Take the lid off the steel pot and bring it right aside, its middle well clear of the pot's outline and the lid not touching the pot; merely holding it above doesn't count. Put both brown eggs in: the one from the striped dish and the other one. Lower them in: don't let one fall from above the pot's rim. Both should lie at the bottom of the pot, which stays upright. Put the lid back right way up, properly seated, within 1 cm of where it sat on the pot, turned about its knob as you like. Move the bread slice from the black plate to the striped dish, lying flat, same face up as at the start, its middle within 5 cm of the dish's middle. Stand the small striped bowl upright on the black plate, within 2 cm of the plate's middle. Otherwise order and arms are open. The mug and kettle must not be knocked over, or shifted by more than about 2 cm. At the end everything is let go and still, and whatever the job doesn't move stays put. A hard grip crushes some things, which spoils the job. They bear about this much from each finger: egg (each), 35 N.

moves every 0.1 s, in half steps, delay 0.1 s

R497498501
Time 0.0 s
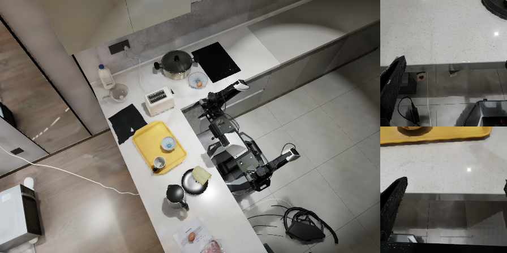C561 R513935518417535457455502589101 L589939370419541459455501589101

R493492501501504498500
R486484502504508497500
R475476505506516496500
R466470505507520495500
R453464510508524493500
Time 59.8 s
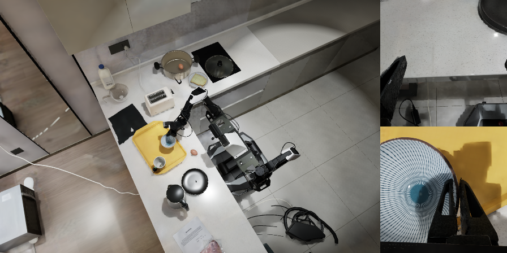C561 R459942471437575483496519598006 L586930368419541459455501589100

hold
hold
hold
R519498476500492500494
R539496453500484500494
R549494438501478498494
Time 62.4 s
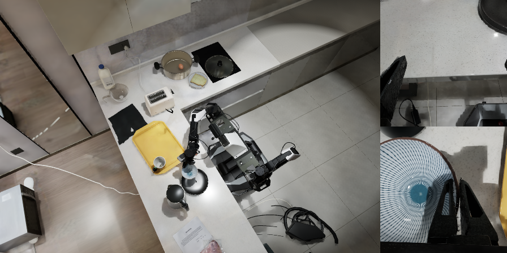C561 R493939404459575447437519575006 L586930368419541459455501589100

R545550442501480498494
R539568455503484499494
R526558475504490500494
R515544488
R507532495
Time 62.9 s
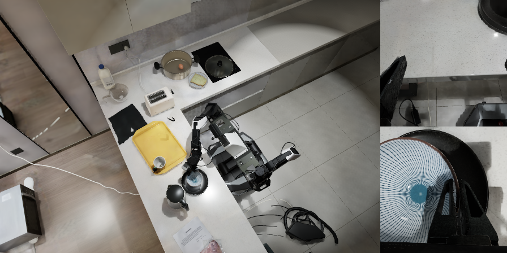C561 R500949393466575444429518568006 L586930368419541459455501589100

R504520497501498498521
R504516502501498498521
R501510503503500499515
R504514504
R504514504
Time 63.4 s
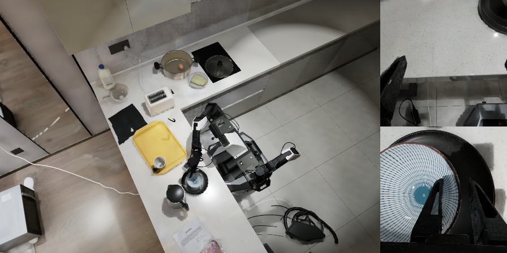C561 R501949392466574442428520567025 L586930368419541459455501589100

R503516504
R503512504
R508488511
R512462517
R512430524500500500540
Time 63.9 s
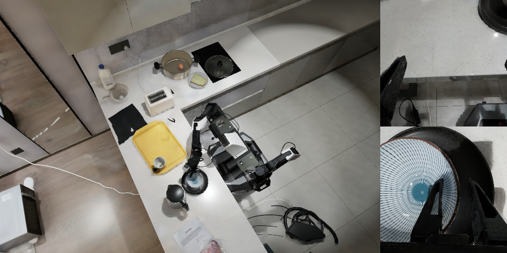C561 R502950394467576444428518567025 L586930368419541459455501589100

R514400525496500500540
R506424514493500501534
R500458504495500502514
R497488501498500499505
hold
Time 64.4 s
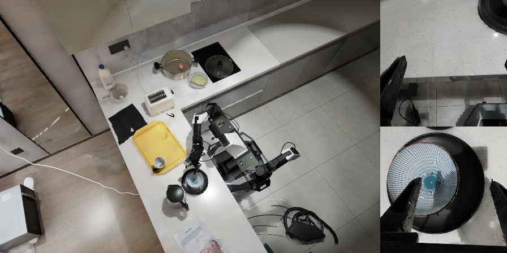C561 R504936397467575442428520567071 L586930368419541459455501589100

hold
hold
hold
R496500512501484503500
R492502525503470504500
R482502540503466504500
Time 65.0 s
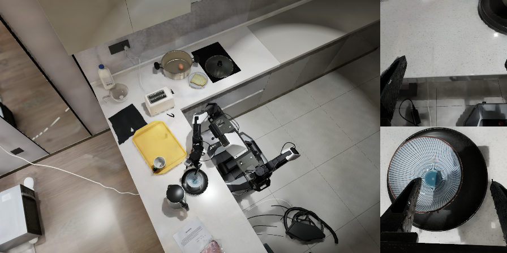C561 R505938398472575441422518560072 L586930368419541459455501589100

R477490542500468504500
R480490544500468504500
R483494543500466504500
R484498546500466504500
R484500546500468504500
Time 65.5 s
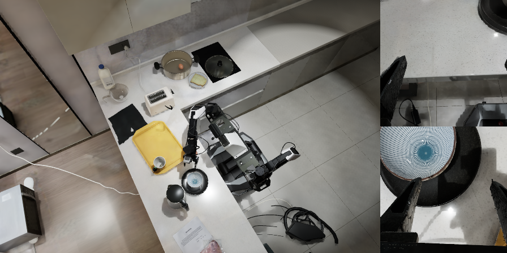C561 R503939407491576435406514531072 L586930368419541459455501589100

R488502546500468504500
R490504546502466505500
R492506547502466505500
R492506547501466503500
R494508548501466503500
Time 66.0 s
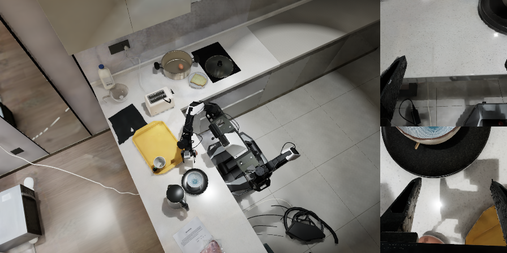C561 R502940416509575435401510498072 L586930368419541459455501589100

R494508548502466505500
R498510548502466505500
R499510547501466503500
R499508547499466502500
R499510547498466504500
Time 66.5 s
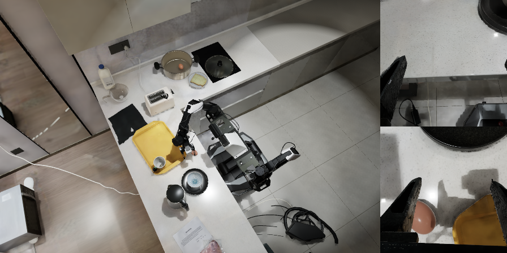C561 R503943428527576441407506464072 L586930368419541459455501589100

R500510545500466504500
R502510546500466504500
R500506527499480502500
R501508525500482500500
R504506527499476502500
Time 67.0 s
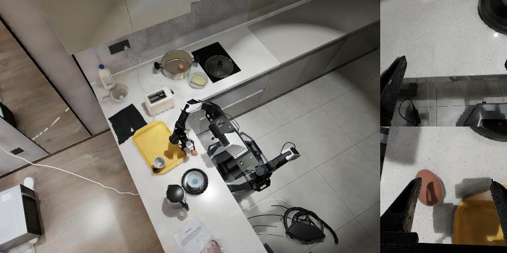C561 R504944437540576449420502440072 L586930368419541459455501589100

R502508528502480501500
R501506516500488500500
R500504513500490500500
R502502514500488500500
R501504516500488500500
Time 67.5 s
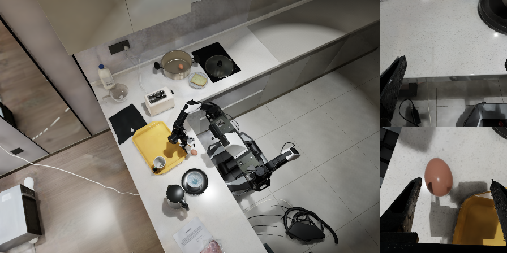C561 R505945442546576455430500428072 L586930368419541459455501589100

R502504514499488502500
R502504514499488502500
R502502514500488500500
R500502509
R498502504
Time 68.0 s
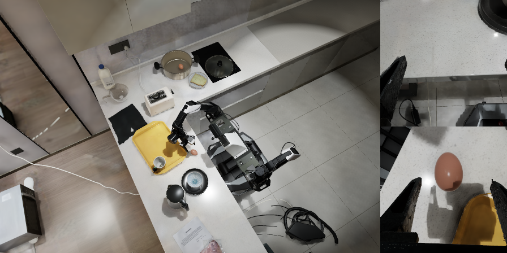C561 R506946445550577460439499421072 L586930368419541459455501589100

hold
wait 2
R512526495500490500500
R523552489500482500500
R531568487501484498496
R535572488504488497500
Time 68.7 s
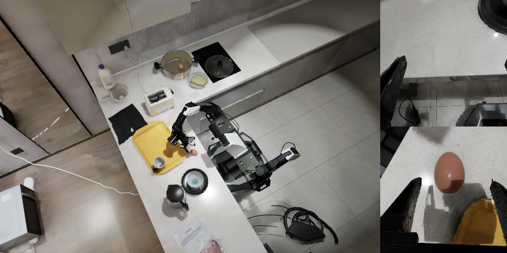C561 R507951444553576462444498417071 L586930368419541459455501589100

R529556492503494499500
R521542493
R513522497503498499467
R506508501503498499467
R504502502502500501480
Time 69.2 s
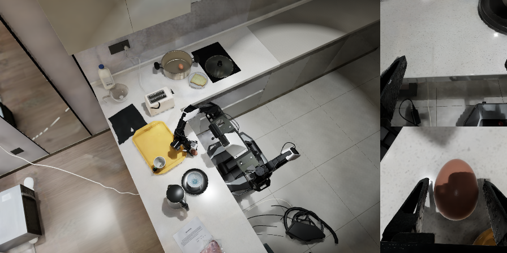C561 R512961442555576465447499415050 L586930368419541459455501589100

R503500499499500502493
R503500499500500500493
R502502501502500501493
R502472501
R502444501
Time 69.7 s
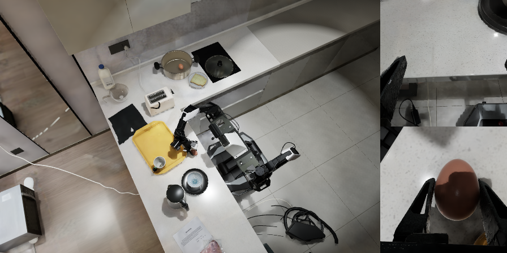C561 R512961442555576466447500415044 L586931368419541459455501589100

R499422497
R496414494
R496444494
R497476496
R498494499
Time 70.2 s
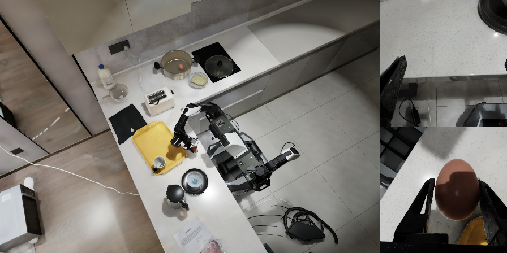C561 R512947442554577466447499415044 L586931368419541459455501589100

hold
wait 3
R491498504500504500490
R470496516504514504490
R437492536511528510490
R407482561516544517490
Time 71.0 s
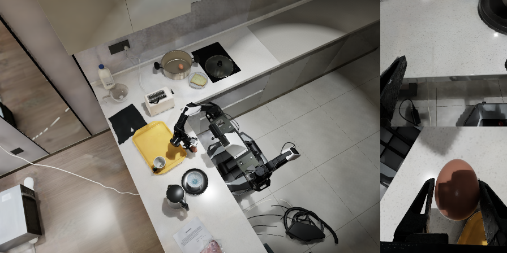C561 R509947444552578465442502418044 L586931368419541459455501589100

R386470584518558522490
R376458608520570526490
R373446631520580530490
R381434651521586533490
R398422666522592536490
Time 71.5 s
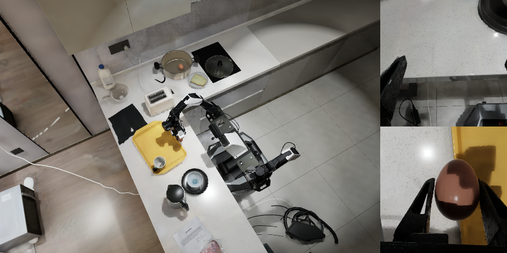C561 R481941468514592464407500463044 L586931368419541459455501589100

R421412675522594540490
R446406679521594542490
R473400674519594543490
R499400663518590545490
R519402644518582545490
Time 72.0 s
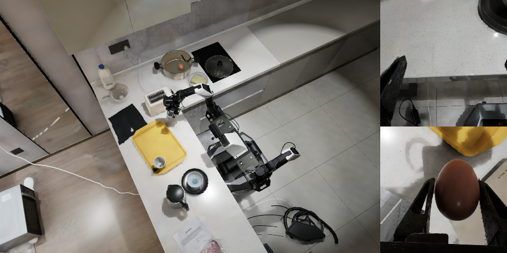C561 R465923510465593493414471541044 L586931368419541459455501589100

R535410623514574543490
R542420599513564540490
R544434578512552535490
R537450552509536527490
R525468530505522516490
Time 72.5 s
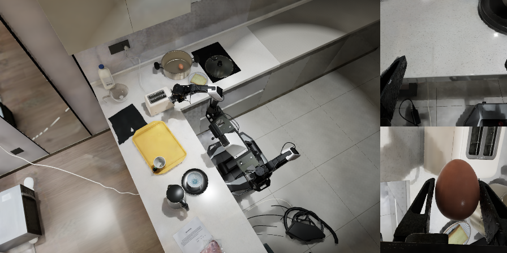C561 R473905536445578529461445573044 L586931368419541459455501589100

R512484513503510508490
R504496504
hold
hold
hold
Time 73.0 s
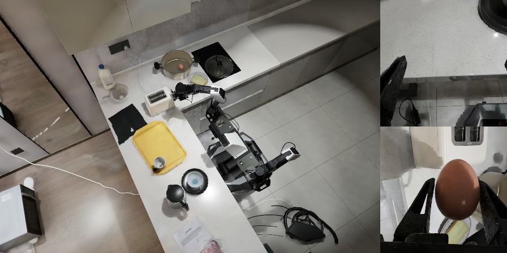C561 R475903539443574535469441575044 L586931368419541459455501589100

hold
R492500507499504502490
R470506523495512506490
R440514548489526512490
R415524585485540517490
R400538622479550519490
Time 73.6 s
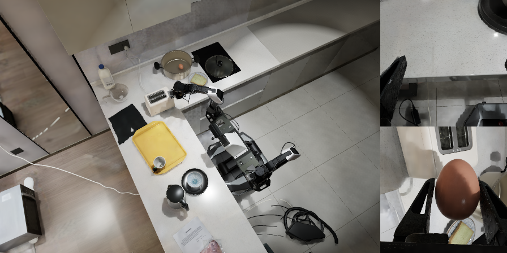C561 R468902544441571538484443581044 L586931368419541459455501589100

R401544665477558524490
R416550706477562529490
R446554740476564530490
R483554760476564535490
R522552767478562536490
